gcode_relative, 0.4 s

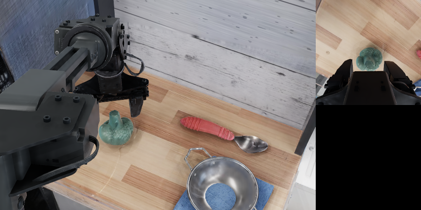R 333 123 67, 0 1 -100, 58 -81 -1, 50. Camera 0 -115 626, 53 26 -81, 44 -90 0

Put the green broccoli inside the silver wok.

G91 G1 X-1.0 Y1.2 Z-12.1 A-0.1 B0.2 C0.0 S50.0
